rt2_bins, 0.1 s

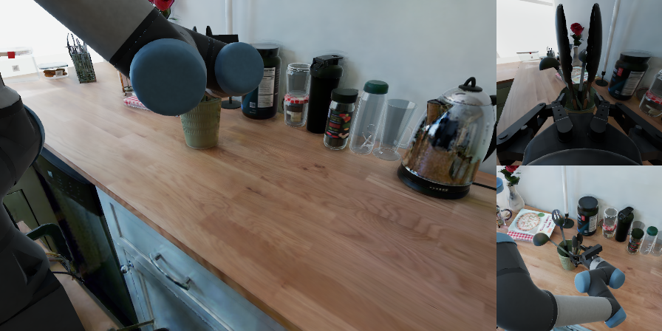R 506 59 190, 49 81 -33, 86 -52 0, 60. Camera 26 -457 389, 67 53 -52, 63 -78 2

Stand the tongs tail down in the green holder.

0 124 121 137 125 129 123 1
